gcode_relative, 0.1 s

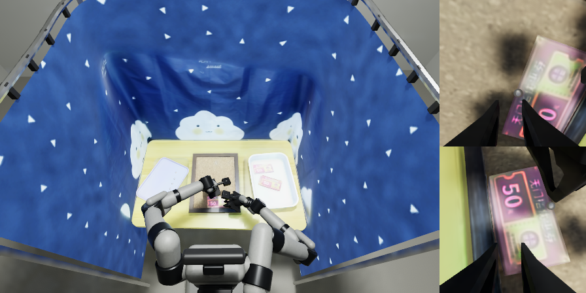R 363 -52 40, 12 69 -72, 98 -19 -2, 22. L 429 4 43, 7 -20 -98, -94 -33 0, 22. Camera -112 -25 1343, 56 0 -83, -2 -100 -1

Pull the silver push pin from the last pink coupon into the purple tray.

T1 G91 G1 X-0.8 Y1.5 Z-0.5 A0.0 B0.0 C0.0 S15.9
T2 G91 G1 X-0.8 Y-1.6 Z-0.9 A0.0 B0.0 C0.0 S22.3
